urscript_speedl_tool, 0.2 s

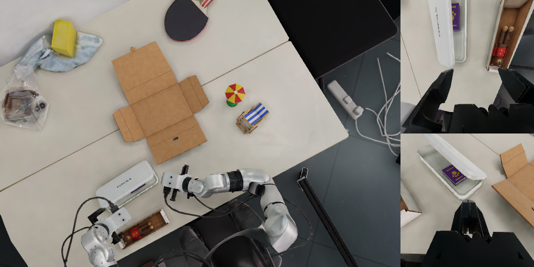R -121 1305 26, -76 63 18, 22 0 97, 0. L -279 1237 -111, 7 98 18, 59 10 -80, 82. Camera 1354, 0 99 14, 100 0 0

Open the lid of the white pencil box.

speedl(in_tool([0.001, 0.002, -0.001, 0.00, 0.00, 0.00]), a=5) # right
rq_move(255) # right
speedl(in_tool([0.074, 0.035, 0.035, 0.04, -0.29, 1.74]), a=5) # left
rq_move(0) # left
